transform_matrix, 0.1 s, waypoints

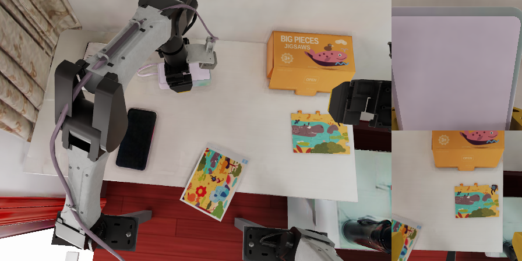R 271 -280 310, 47 1 -88, 2 -100 -1, 94. L 433 54 46, -4 -16 -99, -98 -18 7, 72. Camera 97 -7 698, 26 2 -97, 8 -100 0
right matrix: 0.885 0.017 0.466 0.271 0.012 -1.000 0.014 -0.280 0.466 -0.007 -0.885 0.310; gripper: 0.094
left matrix: 0.184 -0.982 -0.042 0.433 -0.971 -0.175 -0.160 0.054 0.150 0.070 -0.986 0.046; gripper: 0.072

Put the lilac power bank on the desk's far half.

right matrix: 0.884 0.017 0.467 0.271 0.012 -1.000 0.015 -0.280 0.467 -0.007 -0.884 0.311
left matrix: 0.073 -0.997 -0.025 0.441 -0.978 -0.067 -0.197 0.030 0.194 0.039 -0.980 0.054; gripper: 0.061
